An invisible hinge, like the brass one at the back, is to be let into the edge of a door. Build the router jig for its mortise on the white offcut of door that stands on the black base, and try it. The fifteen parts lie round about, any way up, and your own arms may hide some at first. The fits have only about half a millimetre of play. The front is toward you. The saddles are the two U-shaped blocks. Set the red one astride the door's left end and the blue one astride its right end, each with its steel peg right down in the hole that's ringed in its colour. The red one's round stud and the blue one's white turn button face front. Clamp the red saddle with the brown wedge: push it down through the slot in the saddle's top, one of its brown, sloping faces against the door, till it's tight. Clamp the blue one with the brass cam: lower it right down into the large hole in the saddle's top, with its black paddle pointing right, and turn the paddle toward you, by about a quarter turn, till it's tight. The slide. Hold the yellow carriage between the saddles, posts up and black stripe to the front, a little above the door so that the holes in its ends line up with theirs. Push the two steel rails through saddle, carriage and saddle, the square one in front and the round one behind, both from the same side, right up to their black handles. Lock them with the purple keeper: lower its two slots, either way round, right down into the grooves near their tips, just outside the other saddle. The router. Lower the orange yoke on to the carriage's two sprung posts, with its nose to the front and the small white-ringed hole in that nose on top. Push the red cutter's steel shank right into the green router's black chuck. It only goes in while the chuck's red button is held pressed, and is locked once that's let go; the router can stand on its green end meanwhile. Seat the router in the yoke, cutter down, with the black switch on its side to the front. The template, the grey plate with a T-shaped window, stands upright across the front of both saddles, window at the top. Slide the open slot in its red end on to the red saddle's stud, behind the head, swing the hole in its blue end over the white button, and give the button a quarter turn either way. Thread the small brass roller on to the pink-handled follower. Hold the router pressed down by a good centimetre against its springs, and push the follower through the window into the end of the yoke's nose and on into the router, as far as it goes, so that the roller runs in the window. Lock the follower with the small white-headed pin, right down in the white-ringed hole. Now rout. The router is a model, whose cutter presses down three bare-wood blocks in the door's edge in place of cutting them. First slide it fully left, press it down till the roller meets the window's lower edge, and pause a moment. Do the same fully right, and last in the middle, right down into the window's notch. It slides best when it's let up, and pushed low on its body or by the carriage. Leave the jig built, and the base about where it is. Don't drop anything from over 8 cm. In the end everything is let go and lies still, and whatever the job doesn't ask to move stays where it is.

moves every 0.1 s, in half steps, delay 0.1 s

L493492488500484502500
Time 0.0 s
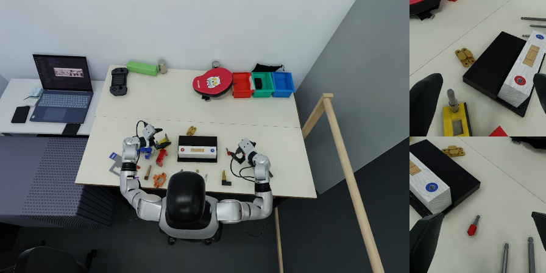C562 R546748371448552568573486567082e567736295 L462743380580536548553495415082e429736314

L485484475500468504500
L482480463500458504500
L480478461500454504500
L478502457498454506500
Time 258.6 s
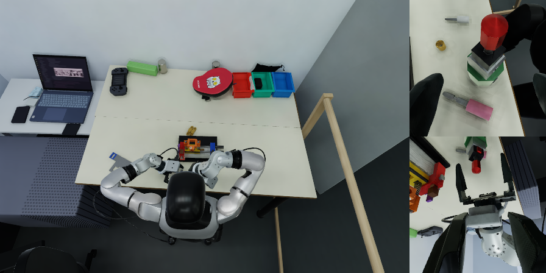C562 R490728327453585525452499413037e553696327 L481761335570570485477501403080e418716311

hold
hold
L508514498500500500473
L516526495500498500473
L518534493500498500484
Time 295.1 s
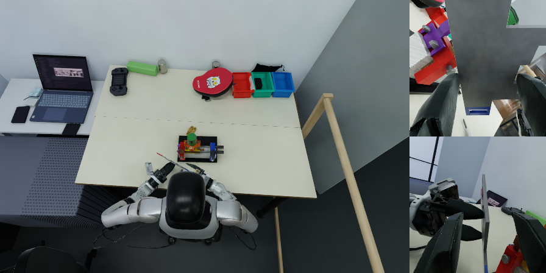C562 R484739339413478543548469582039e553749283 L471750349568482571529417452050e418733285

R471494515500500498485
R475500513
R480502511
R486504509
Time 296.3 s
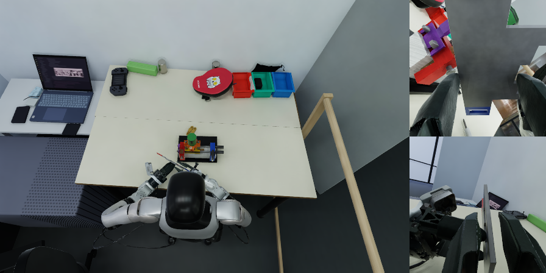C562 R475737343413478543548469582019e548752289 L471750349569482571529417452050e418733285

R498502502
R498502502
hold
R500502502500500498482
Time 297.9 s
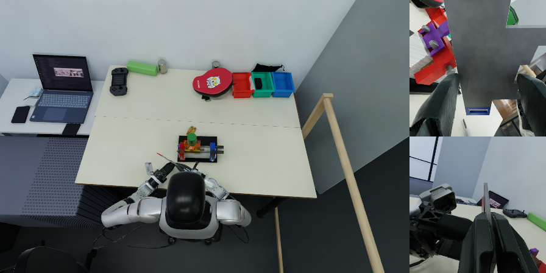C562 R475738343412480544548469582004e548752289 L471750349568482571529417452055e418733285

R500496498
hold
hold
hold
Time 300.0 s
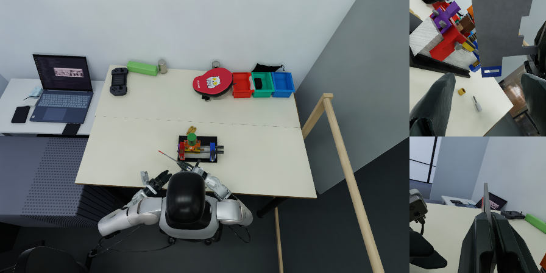C562 R477733344413479544548470582004e550751290 L467755339570488571538423449059e418730277

hold
R514484505498494490497 L526516497505498512460
R527470511491490484497 L554530494509496524460
R529462511487490485497 L564532491511496528460
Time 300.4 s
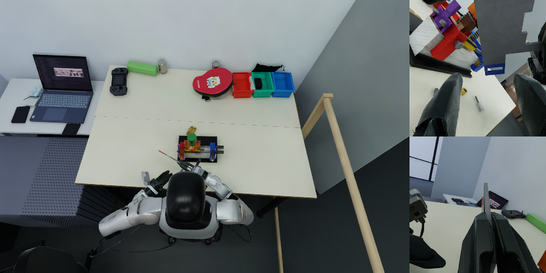C562 R478733345412480543547469583004e551751290 L468755339569488571540424449045e418731277

R533468511483490485497 L566524507511496530473
R538478510481490483497 L567516525513496529488
R541482512481490481497 L570512533513496527500
R553492516477488479497 L562506539513496529500
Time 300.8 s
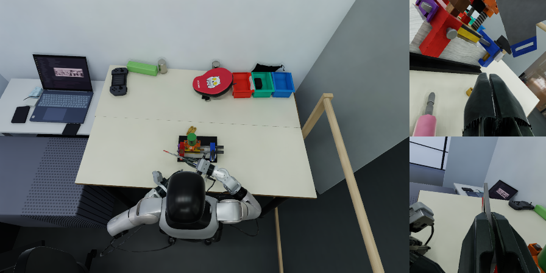C562 R484727346407496537536472589004e559744297 L481759342568494573555438445000e423740279

R565504519473486477497 L552502548513494531500
R571526525471486479497 L531500533509496522500
R569540527471488481497 L516502509502498510500
R555536524479492487497 L506504498
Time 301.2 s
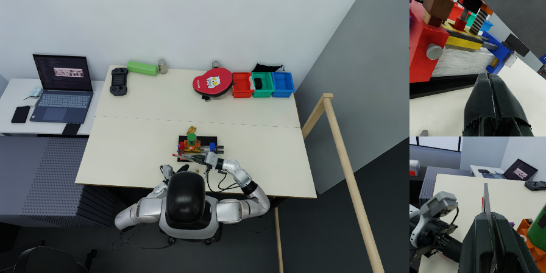C562 R494730348404514526523483596004e565736299 L488759350566499575565451442000e427745284

R545536526482494491497 L506500498
R537536526484492493497 L506498496
R535540528486494491497 L506498496
R531536525488496491497 L504498498
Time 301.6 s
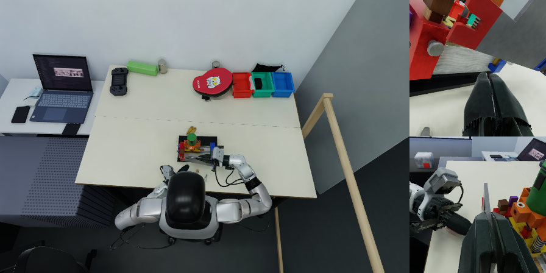C562 R500737351404522517516494599004e566734301 L489760350565500576566451443000e427745284

R523526519492498494497
R513516523
R507510526
R507506528502502496497
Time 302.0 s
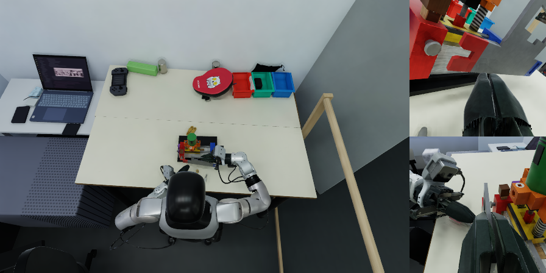C562 R502742353404525512512500599004e565734303 L489760349566500575566451443000e428745284

R507506526
R507506526
R505508524
R507506526502504498497
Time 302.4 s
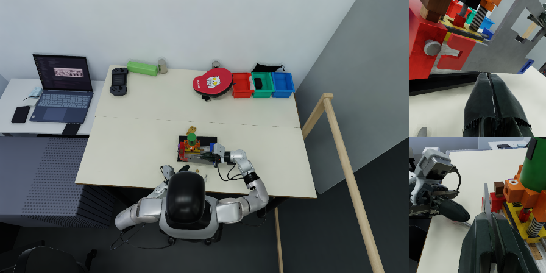C562 R502744356404526511512501599004e564735306 L489760349566500575566451443000e428745284

R507502520
R509498516
R509496512
R509496512
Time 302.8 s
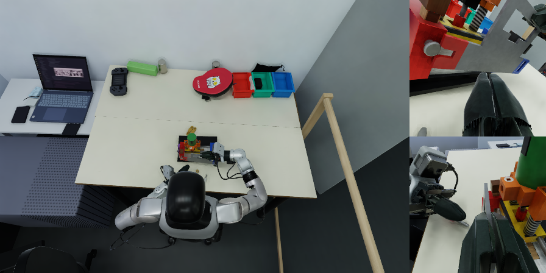C562 R502745357404526511512501599004e563735307 L489760349566500575566451442000e428745284

R506496510
R506496510
R506496510
R506496508
R504498504
hold
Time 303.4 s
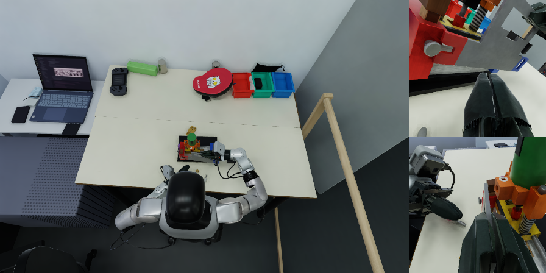C562 R503744358404527513513500599004e563735307 L489760349566500575566451442000e428745284

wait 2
R500500500
R498500500498498500497
R496500500
R494500500
R492502500
R490502498
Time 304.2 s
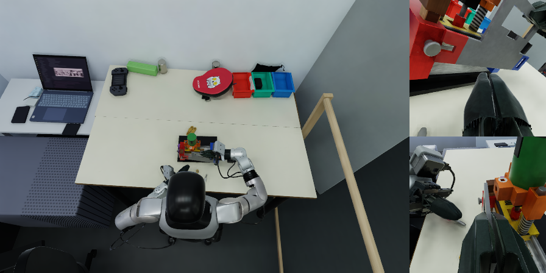C562 R503744359405527512513500599004e563735307 L489760349566500575566451442000e428745284

R490500498
R490500498
R488500499
R488500499
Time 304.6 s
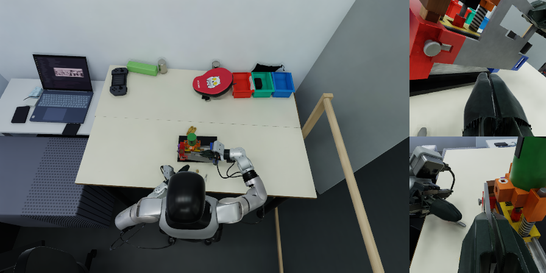C562 R502744359405527512513501599004e563735308 L489760349566500575566451442000e428745284

R486502499
R486502499
R484502499
R482500499
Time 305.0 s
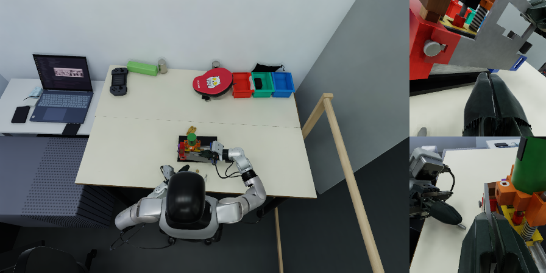C562 R500744359404527512513501599004e562735308 L489760349566500575566451442000e428745284

R486500499
R492500500500496500497
R494500500
R496502500
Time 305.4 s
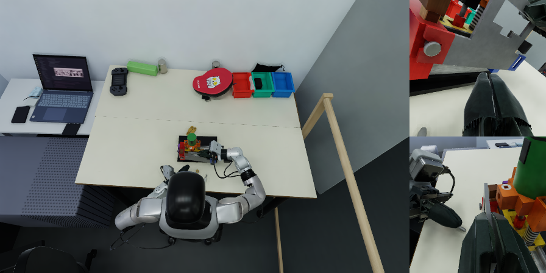C562 R499744359405527511512501599004e561735309 L489760349566500575566451442000e428745284

R496502500
R496500500
hold
hold
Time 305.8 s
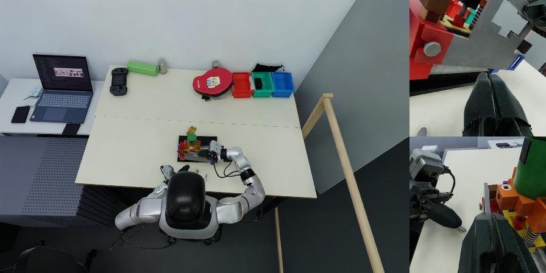C562 R498744359404527511511501599004e561735310 L489760349566500575566451442000e428745284

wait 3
R500500502500498500497
hold
R500500502500496500497
hold
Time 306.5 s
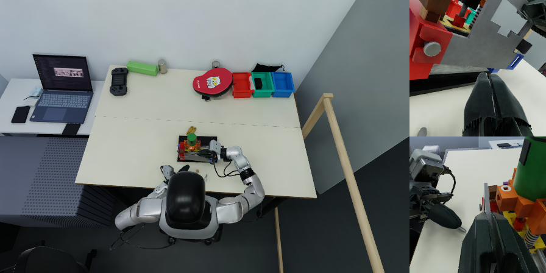C562 R498744359404527510510501599004e561735310 L489760349566500575566451442000e428745284

R500500502500496502497
R500500502500496500497
R500500504
R500500504500496498497
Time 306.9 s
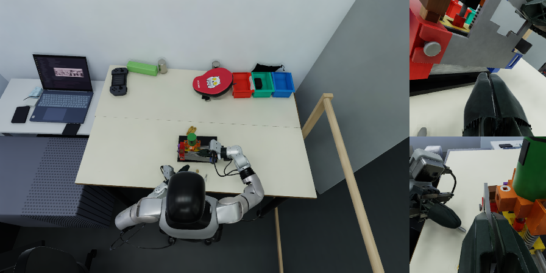C562 R498744360404527508509500600004e560735311 L489760349566500575566451442000e428745284

R502502504500496502497
R500500504500494502497
R500500504500494500497
R500500508500492498497
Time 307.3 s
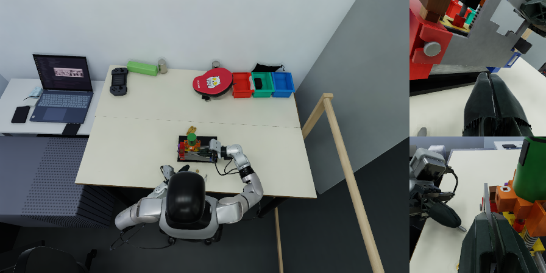C562 R498744360404527505506500600004e559735312 L489760349566500575566451442000e428745284

R500500508500492500497
R502500508500494500497
R502500508
R502500506
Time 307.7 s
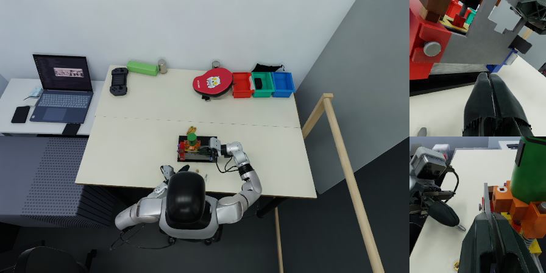C562 R498744361404527501502501600004e558734314 L489760349566500575566451442000e428745284

R500500504
hold
hold
hold
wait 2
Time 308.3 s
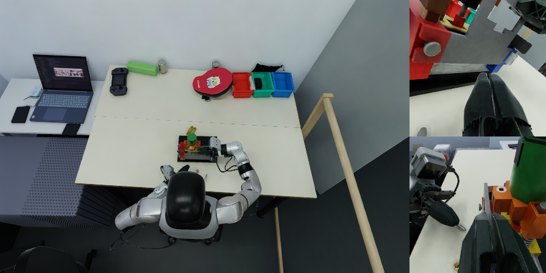C562 R498744361404527501501501600004e558734315 L489760349566500575566451442000e428745285

hold
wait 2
L511500516
L519500527
L515504523
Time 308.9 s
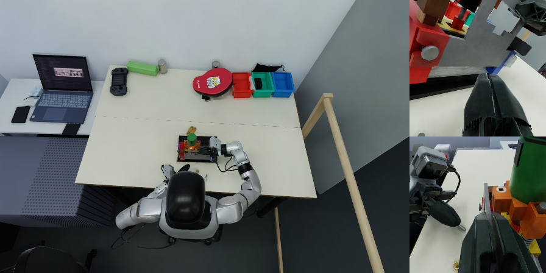C562 R498744361404527500501501600004e558734315 L490759351566498575565452442000e428746286

L513508517
L511506518
L513504519
L509506518
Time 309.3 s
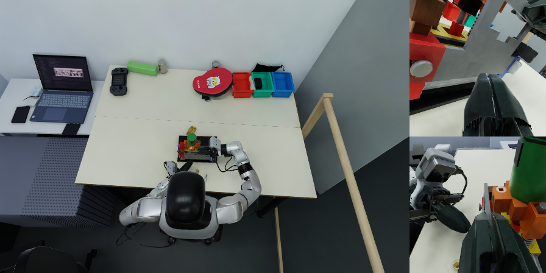C562 R498744361404527500501501600004e558734315 L493759355566499575565452442000e430748289

L507506514
L505504512
L503504514
L501502514
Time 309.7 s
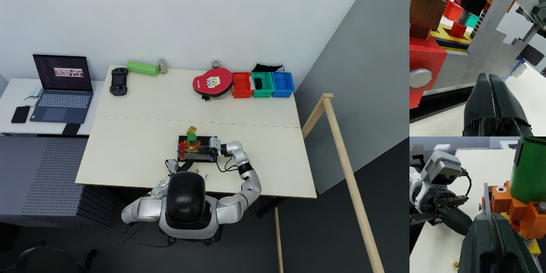C562 R498744361404527500501501600004e558734315 L494759357566499575566452442000e432749291

L496500510
L494498508
L494498506
L496496506
